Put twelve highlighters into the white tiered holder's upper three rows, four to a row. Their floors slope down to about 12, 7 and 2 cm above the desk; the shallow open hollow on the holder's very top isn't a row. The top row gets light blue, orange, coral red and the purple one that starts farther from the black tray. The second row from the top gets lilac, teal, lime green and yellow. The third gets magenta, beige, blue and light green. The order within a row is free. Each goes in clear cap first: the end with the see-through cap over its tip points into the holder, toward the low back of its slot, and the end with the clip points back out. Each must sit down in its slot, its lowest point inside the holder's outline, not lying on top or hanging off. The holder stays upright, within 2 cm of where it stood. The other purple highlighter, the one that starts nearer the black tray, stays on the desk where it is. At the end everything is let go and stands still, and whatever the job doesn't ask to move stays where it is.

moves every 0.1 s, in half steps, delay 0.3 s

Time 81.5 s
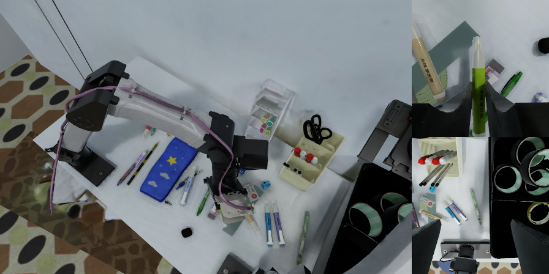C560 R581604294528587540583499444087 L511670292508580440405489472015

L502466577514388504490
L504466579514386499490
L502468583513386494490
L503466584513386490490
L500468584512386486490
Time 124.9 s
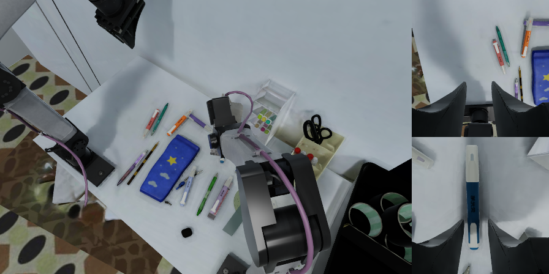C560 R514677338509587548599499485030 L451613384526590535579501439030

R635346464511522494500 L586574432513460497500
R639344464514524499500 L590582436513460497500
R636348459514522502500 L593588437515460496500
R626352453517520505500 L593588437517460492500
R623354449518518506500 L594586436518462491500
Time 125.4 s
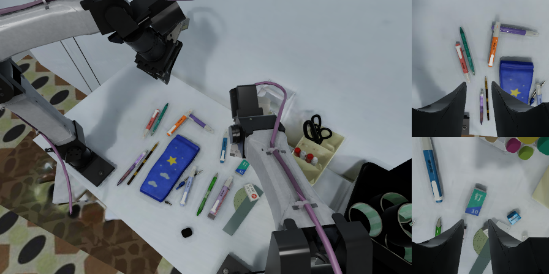C560 R531655326518589542596493474030 L473629366521588542586504450030

R619354444519516505500 L593586434520462487500
R618352443521514504500 L597582433522464480500
R610356433520510499500 L602570435525464470500
R605362430518506496500 L606558437525464465500
R584386429511502494500 L591544451524468466500
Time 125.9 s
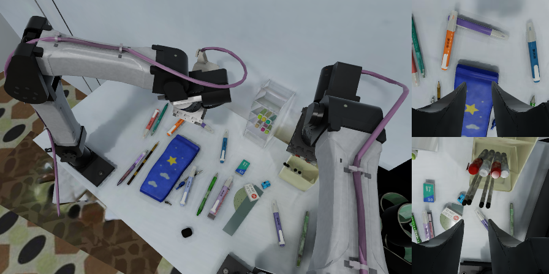C560 R559631314524590537588497452030 L492651349513585552593508465030

R565404431505498493500 L579536461521474465500
R534428443505494493500 L558520480519480472500
R516442456508492491500 L543510489515486480500
R500458472508490494500 L530498499512490486500
R496468482508492494500 L521492504507494489500
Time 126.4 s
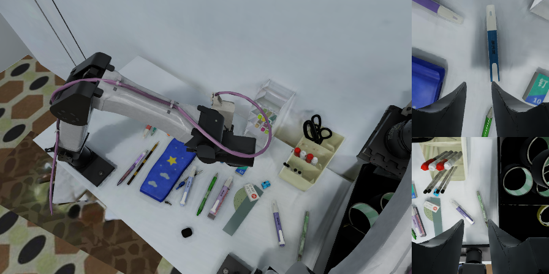C560 R580610299527590535581499441030 L508667335515576564598499479030

R494472489508494494500 L518486504507496492500
R494474489508496494500 L515486503505498493500
R494474489509496495500 L515488503505500493500
R494474489508496494500 L512490503505500496500
R494476489508496494500 L511490501
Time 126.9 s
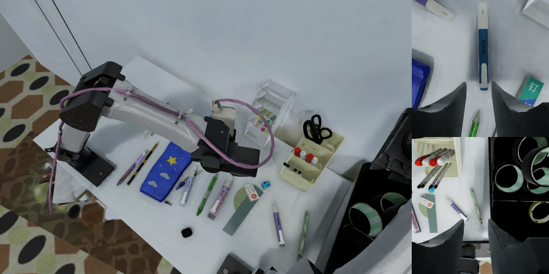C560 R581607296527589536582498442030 L510669334515573567599494484030

R494480492506498495500 L508494501
R495484494505498496500
R498492497
hold
hold
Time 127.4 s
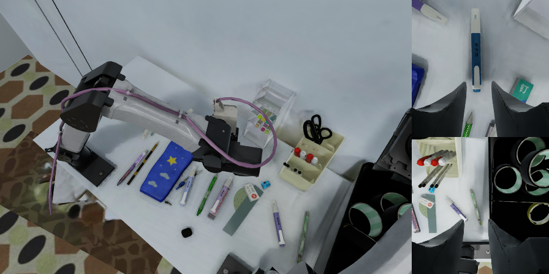C560 R581604295528588539583498444030 L513667334517571568598491484030

hold
L499516498501500504500
L498530497501500507500
L498532497502500509500
L496530498501500507500
L500522500501500504500
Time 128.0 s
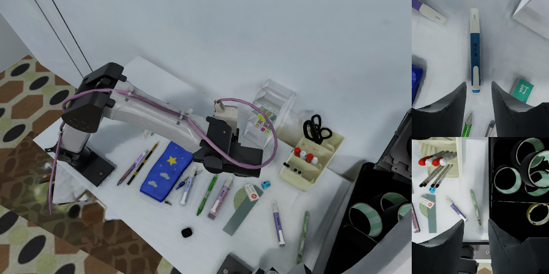C560 R581604295529587540583498444030 L513669334517571569598492484030

L500520500501498504500
L498520501501498504500
L498518501501500504500
L496516501501500504500
L498516501
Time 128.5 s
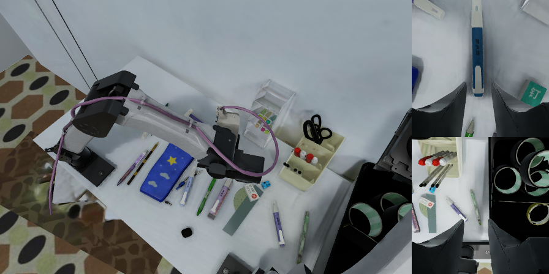C560 R581604295529587540583498444030 L513675334513571569599497484030

L498516501501500504500
L498510501
L500504500
hold
L498504501
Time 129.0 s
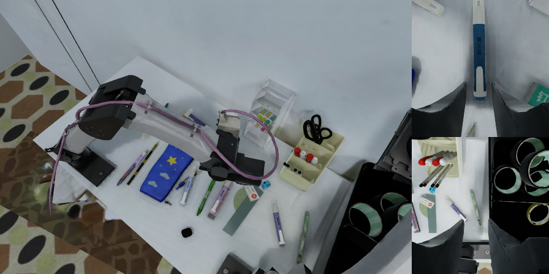C560 R581604295529587540583498444030 L512678334511571570599500484030

L498504501
L497504500
L497504500
L497504500
L497504500
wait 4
L497502500498500501470
L497502500498500501470
L497504500498500501488
L497504500498500501489
L497504500498500501489
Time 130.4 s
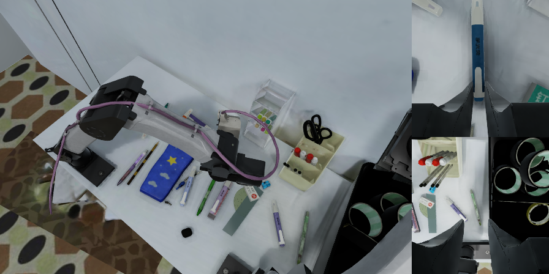C560 R581604295529587540583498444030 L513678334511570570599500484012

L497504500
L493484501499500498490
L488466502498500494490
L479434509494496487490
L472402517490494477490
L490384503470490455490
L505380493453488438490
L508388481441490435490
L502398470436496438490
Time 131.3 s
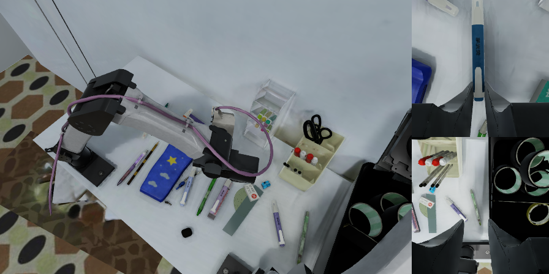C560 R581604295529587540583498444030 L508673334513573568599497485012

L499404463435500437490
L496402462433502435490
L493400465432502437490
L494400467432504437490
L494396467431506435490
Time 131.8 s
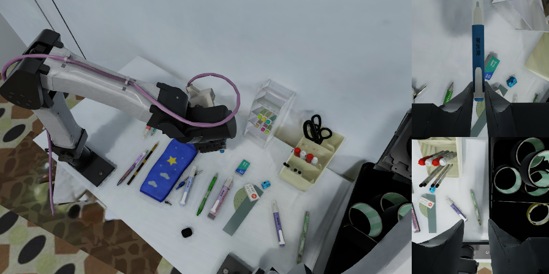C560 R581604295529587540583498444030 L511654331545580540587451500012

L491394463431508435490
L508420481444510452490
L524452499460510468490
L527482509475508484490
L519504508485508497490
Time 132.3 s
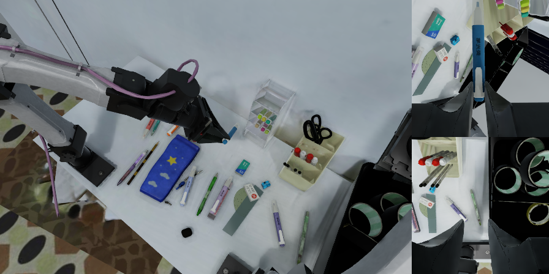C560 R581604295529587540583498444030 L513636328579561511557422527012

L510498503490506497490
L507478499494504492490
L506466498497502490490
L504466502497502490490
L504466502498502488490
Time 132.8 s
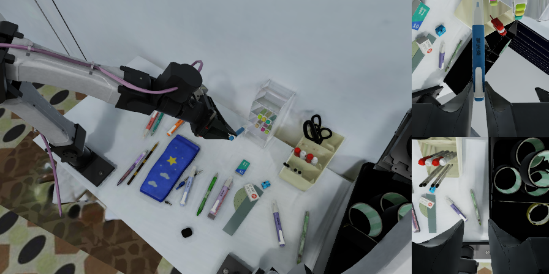C560 R581604295529587540583498444030 L517637329582558501554423536013

L504466502500502490490
L503472500499500493490
L501474502499500493490
L501474502499500493490
L501476502501500494490
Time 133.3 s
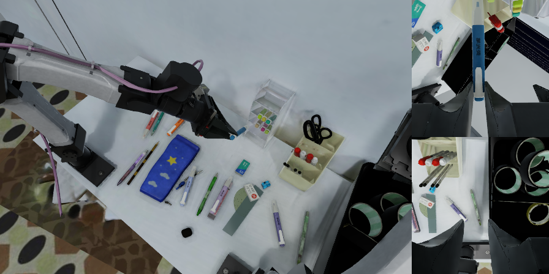C560 R581604295529587540583498444030 L517636329583556499553423536012

L503480500
L503488500
hold
hold
hold
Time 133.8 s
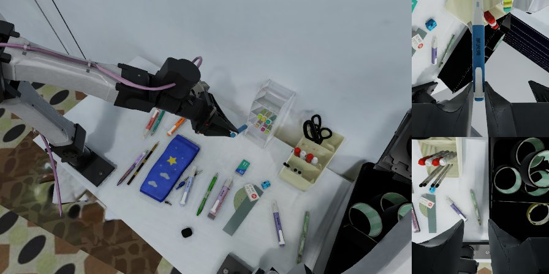C560 R581604295529587540583498444030 L518633329584554499550422536012

L509504511500498500490
L516506520500496500490
L526518533501494502490
L533536538501494504490
L534552540501496504490
L534556540
L534562542502500506490
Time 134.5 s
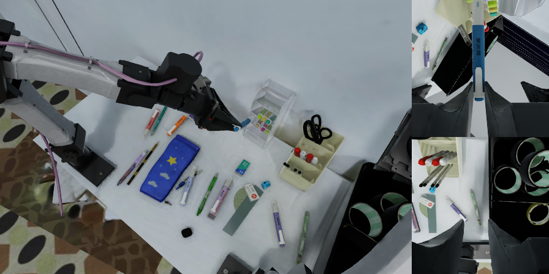C560 R581604295529587540583498444030 L520631333586552502547420537013

L533566548503500508490
L522550531505504506490
L519546524504506505490
L519542521504508502490
L519546521502508503490
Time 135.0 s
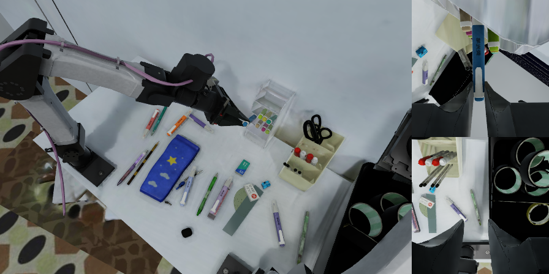C560 R581604295529587540583498444030 L527640342585553504548422540012

L516544520502506503490
L514538514502506503490
L510536510502506503490
L510534510504506502490
L507532509502506503490
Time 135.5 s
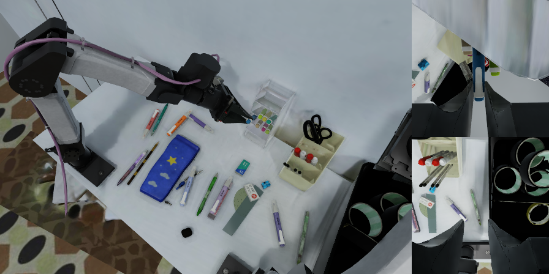C560 R581604295529587540583498444030 L530644346585553502548421539012

L502534503502504503490
L499536498502504506490
L496536495502504506490
L495536497502504506490
L495534497502504506490
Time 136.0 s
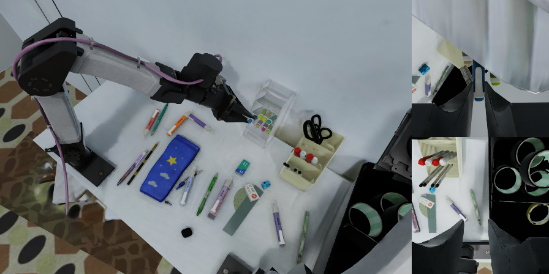C560 R581604295529587540583498444030 L531646348585552501548421538012

L495536497502504506490
L496536498502502506490
L496536498502502506490
L493534498501502507490
L492528496501502507490
L493524498499500506490
L494516499
L495514497
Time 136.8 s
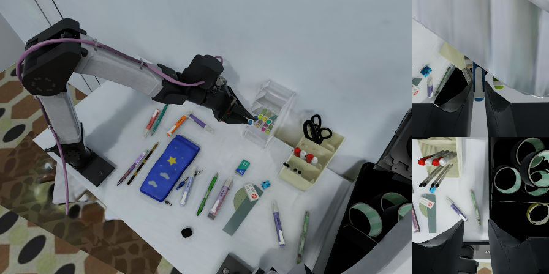C560 R581604295528587540583498444030 L532648348585552500549421537012

L496512498
L496510498
hold
L502494499
L502494499
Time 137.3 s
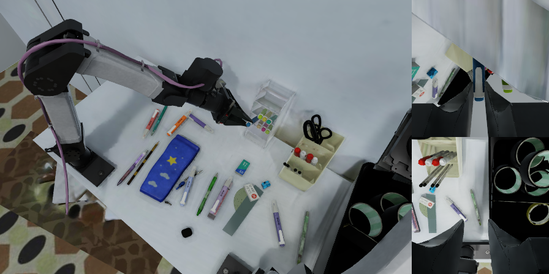C560 R581604295528587540583498444030 L531651348584554500550422537013

L502494499
L501494502
L501494502
L503494500
L502494499
L501494502
L501494502
L501494502500500500514
L501494502500500500510
L503492500502500499508
L506486501
L507488502
L505488503
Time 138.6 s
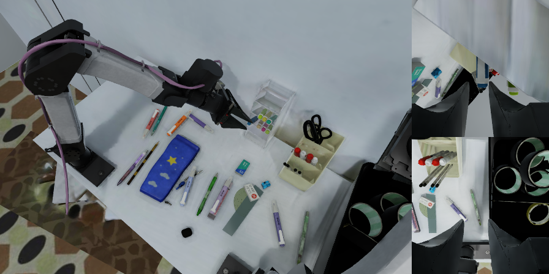C560 R581604295528587540583498444030 L530652347583556500552423537023

L496470482502502493500
L486452463501506492500
L469444445509506495500
L452456433518504504500
L449498429539504523508
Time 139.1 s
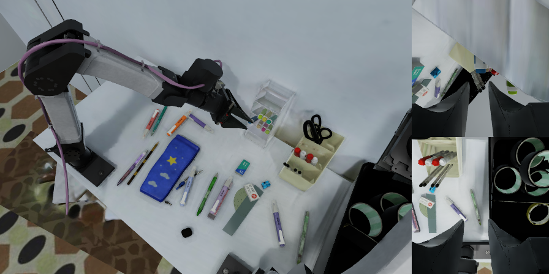C560 R581604295528587540583498444030 L530650347584555500551422537023

L454532432557504539508
L460560424571510551500
L474558421578514553500
L481550405581518551500
L481560395584520551500
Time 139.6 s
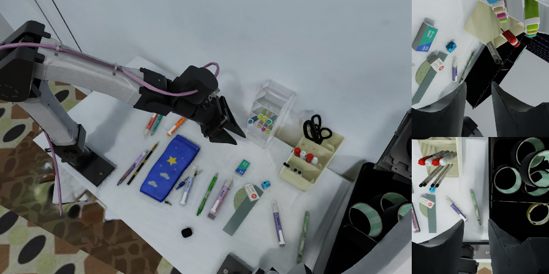C560 R581604295528587540583498444030 L521646329575566503564426519030

L469562400588520547500
L464556409592522542500
L464546442588518530500
L473536463580516521500
L485528491561508510500
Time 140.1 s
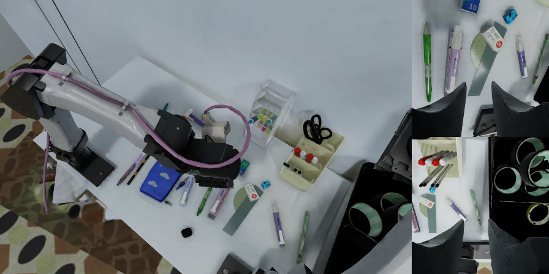C560 R581604295528587540583498444030 L512657302547584527587460473030

L501526504544504504500
L506518513527500499500
L504512515519498498500
L501508514514498499500
L500510510511498501500
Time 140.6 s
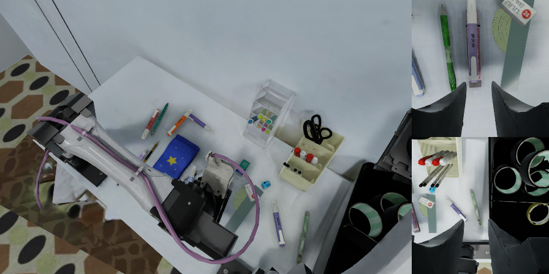C560 R581604295528587540583498444030 L506663292540575553586489451030

L499512508510500503500
L498514507508500501500
L498512507508500501500
L497508505506500501500
L495508504
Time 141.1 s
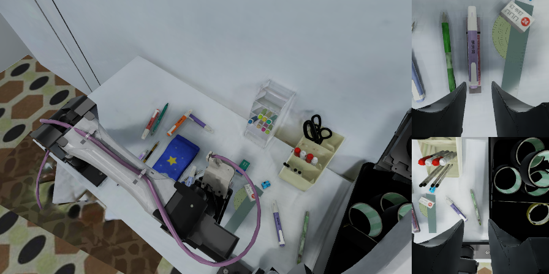C560 R581604295528587540583498444030 L507663293540572557587489451030

L495504504
L494504502
L494506502
L494506502
L496504501
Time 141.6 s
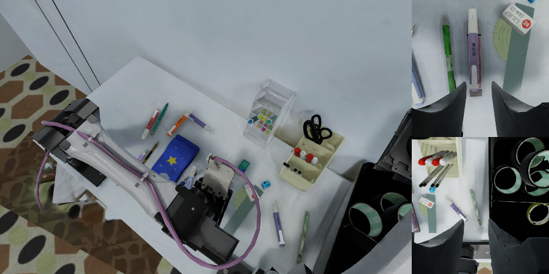C560 R581604295528587540583498444030 L507664294541570558587490451030

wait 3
L501516502501500504500
L502530503503498508500
L502532503505498509500
L504530502503498508500
L509518498500498503500
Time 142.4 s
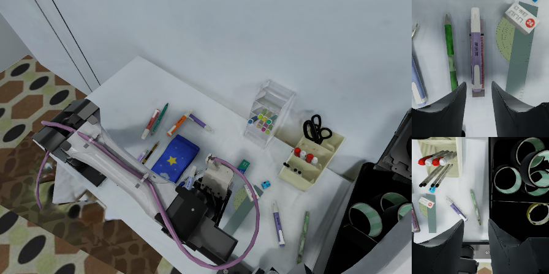C560 R581604295528587540583498444030 L506666294540570559587492451030

L512510496498498501500
L512510496
L512510496498500501500
L511510494
L512512493498500501500
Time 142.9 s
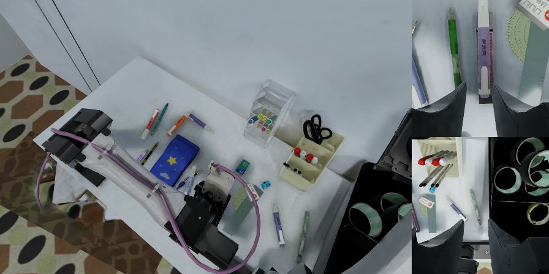C560 R581604295528587540583498444030 L505672295535570562587499451030

L511510494
L512504493
L512500493
L512500493
L512500493
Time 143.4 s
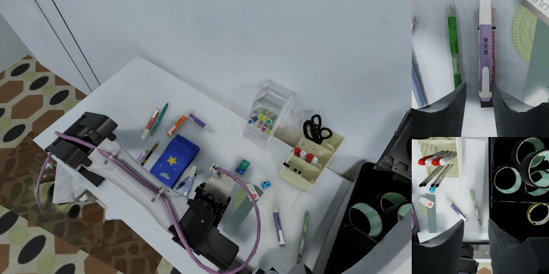C560 R581604295528587540583498444030 L505675295534570563587502451030

L509502495
L506500498
hold
hold
hold
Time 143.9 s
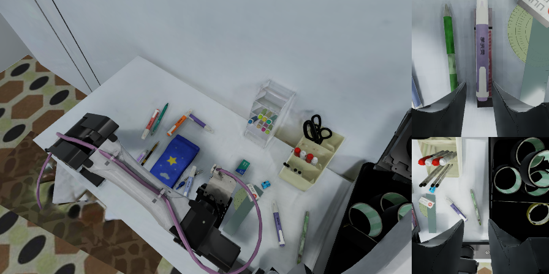C560 R581604295528587540583498444030 L506675295534570563587501451030

hold
hold
hold
hold
L500500500501500502470
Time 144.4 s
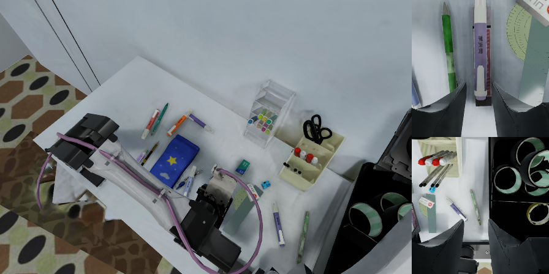C560 R581604295528587540583498444030 L506675294534571562587501451030

L500500500501500502470
L500500500500500500488
L498500501501500502489
L497500502501500502489
L495480504499500496490
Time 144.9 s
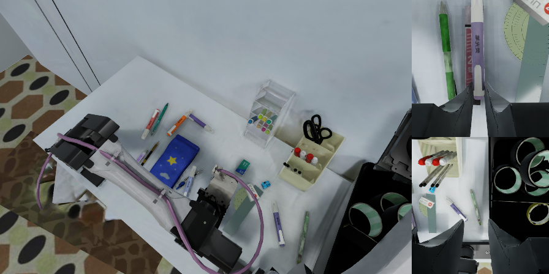C560 R581604295528587540583498444030 L506675294534571562587500451012

L491462507497500492490
L487428528490494487490
L483392546482488481490
L501372553460480465490
L513376556443474453490
L512386557433474451490
